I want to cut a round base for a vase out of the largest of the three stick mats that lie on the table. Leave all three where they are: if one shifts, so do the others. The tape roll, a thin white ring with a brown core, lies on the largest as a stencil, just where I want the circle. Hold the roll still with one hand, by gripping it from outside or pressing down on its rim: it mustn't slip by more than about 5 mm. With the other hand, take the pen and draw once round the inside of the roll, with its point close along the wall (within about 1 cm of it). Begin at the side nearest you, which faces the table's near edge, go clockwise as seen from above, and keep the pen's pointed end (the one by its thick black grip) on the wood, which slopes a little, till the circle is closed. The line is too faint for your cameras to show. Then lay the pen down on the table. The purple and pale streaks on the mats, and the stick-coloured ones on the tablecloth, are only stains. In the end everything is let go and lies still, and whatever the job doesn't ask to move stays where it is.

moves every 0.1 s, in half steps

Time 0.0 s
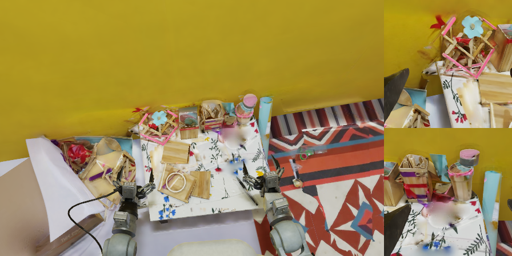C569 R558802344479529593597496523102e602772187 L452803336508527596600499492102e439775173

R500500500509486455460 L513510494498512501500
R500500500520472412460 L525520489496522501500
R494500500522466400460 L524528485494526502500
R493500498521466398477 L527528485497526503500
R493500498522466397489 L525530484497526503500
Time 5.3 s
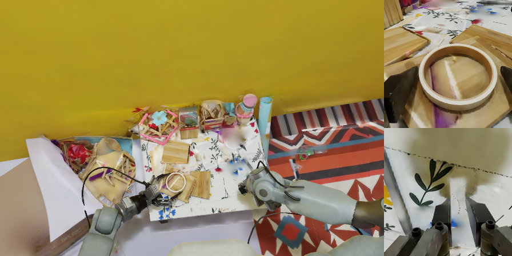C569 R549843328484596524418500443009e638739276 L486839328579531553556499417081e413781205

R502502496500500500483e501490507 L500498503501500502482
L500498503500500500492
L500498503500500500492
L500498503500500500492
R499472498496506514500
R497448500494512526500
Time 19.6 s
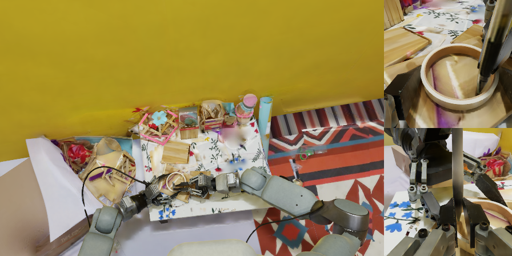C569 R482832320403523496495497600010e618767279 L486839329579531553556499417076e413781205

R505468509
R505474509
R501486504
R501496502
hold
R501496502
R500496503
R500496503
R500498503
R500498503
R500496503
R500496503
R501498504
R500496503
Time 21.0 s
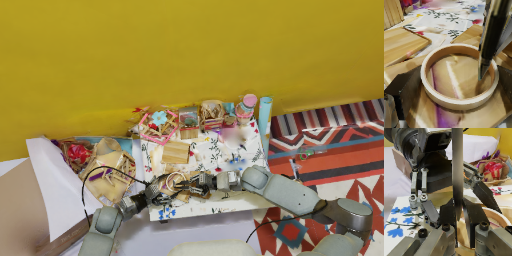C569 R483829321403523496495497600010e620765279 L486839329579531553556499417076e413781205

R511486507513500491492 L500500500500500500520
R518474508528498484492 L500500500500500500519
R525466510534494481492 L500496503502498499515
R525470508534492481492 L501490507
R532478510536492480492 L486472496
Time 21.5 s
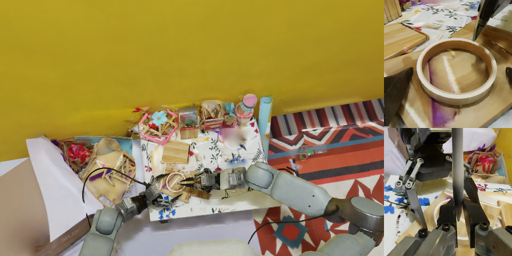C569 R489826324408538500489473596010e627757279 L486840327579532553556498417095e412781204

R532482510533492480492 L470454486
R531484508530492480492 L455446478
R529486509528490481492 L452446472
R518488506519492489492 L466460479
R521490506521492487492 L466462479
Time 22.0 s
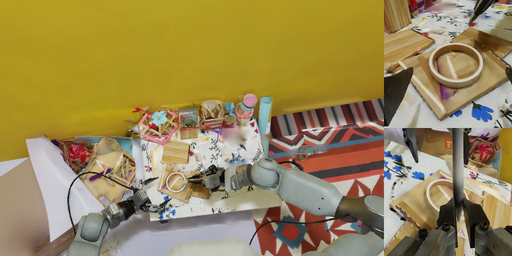C569 R497824326415552505477454586010e632750278 L476831321578532553557498418095e406773197

R528496508524490482492 L458456473
R519490507518492487492e510488494 L462464480
R521492506520490486492e510488494 L485480495
R532494510526488478492 L500488503
R536492514529486475492 L502490506
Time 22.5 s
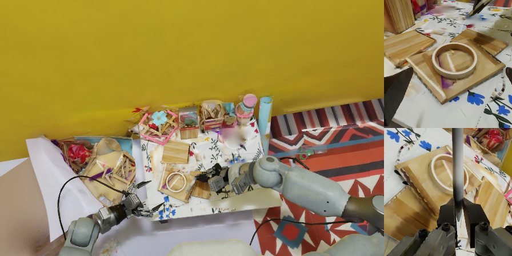C569 R504824329424565510460443571010e635745278 L471827317578532553557498418095e403767193

R533490511527484477492 L502490506
R535494510525482476492 L501488504
R535494510525482476492 L501488504
R534496513526480475492 L500490506
R535498510523480475492 L501490507
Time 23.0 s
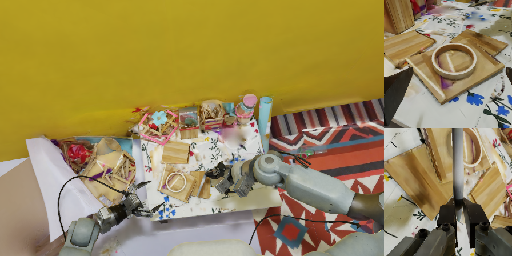C569 R514824332439578515436441549010e636740279 L471827317578532553556498417095e403767193

R533500511523478475492 L501490507
R535502510522478473492 L500490506
R535504510519478473492 L500492506
R530506511518476474492 L500492506
R529512509518476474492 L500492506
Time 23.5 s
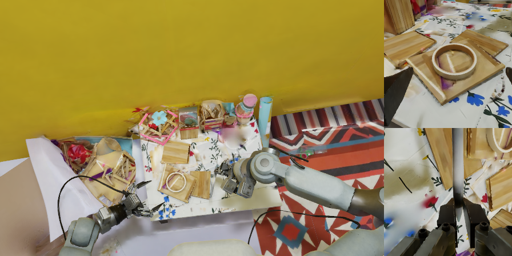C569 R523826335456588519416452524010e635737283 L471827317578532553556499417095e403767193

R529514509516476473492e489506515 L500492506
R524518506515476471492e484510519 L500492506
R521522509515476474492 L501494504
R520528504512474474492 L500494503
R522530507509474471492 L500496503
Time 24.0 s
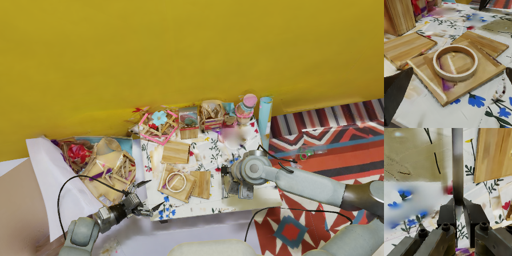C569 R530832337474594523404474498010e631738288 L471826318578531553557499418095e403767194

R515532505509474471492 L501496502
R511530507509476474492
R507522502504484483492
R504516505504488486492
R505516506504488483492
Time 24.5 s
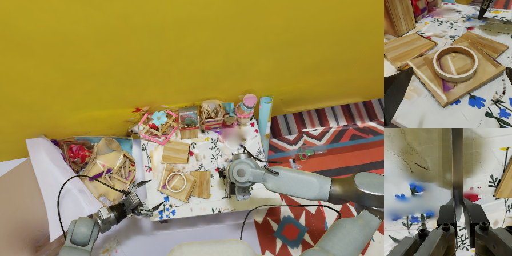C569 R532839338488596525402493481010e624740295 L471826318579531553556499417095e403767194

R500516500503488485492
R503514503502490487492
R503510503502492493492
R503510503
R501512502
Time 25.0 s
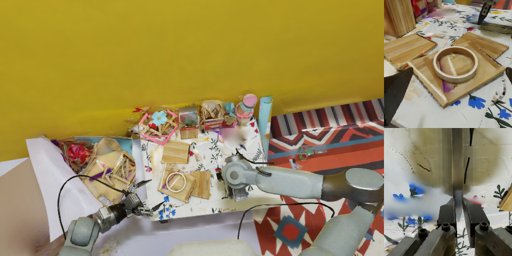C569 R532842338493596526403500474010e621742298 L471826318579531553556499417095e403767194

R501512502
R500508500
hold
hold
hold
R500500500500500500524
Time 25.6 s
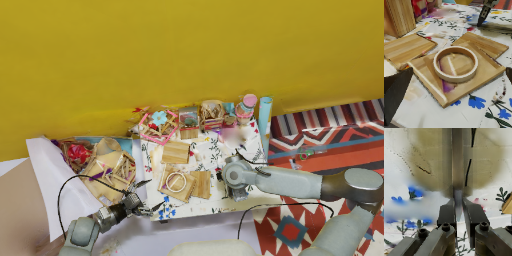C569 R532843338493596526403500474011e620742298 L471826318579531553557499417095e403767194

R500500500500500500524
R500500500500500500520
R500500500500500500506
hold
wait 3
R500470500
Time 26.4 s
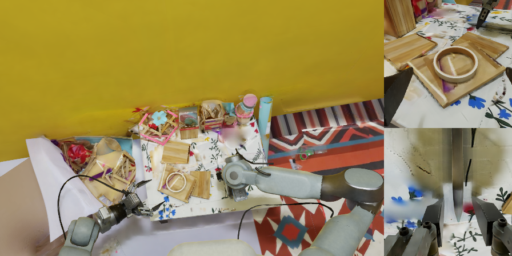C569 R533843337493597525403500474032e621741298 L471826318579531553557499417095e403767194

R500440500
R497414505
R497408505
R497440505
R497474505
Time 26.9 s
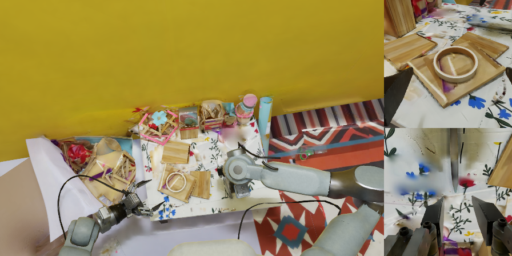C569 R532827338493596525403500474032e623736298 L471826318579531553557499417095e403767194

R500496500
hold
hold
hold
hold
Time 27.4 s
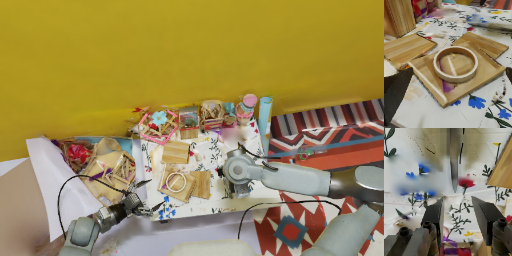C569 R532827338493596525403500474032e623736298 L471826318579531553557499417095e403767194

hold
hold
hold
hold
hold
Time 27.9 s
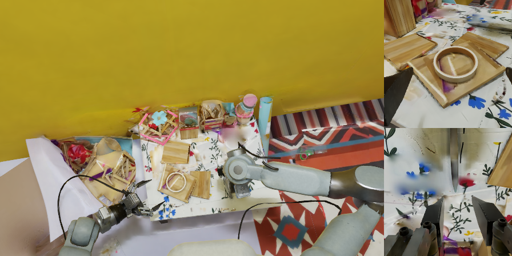C569 R532827338493596526403500474032e623736298 L471826318579531553557499417095e403767194

hold
hold
hold
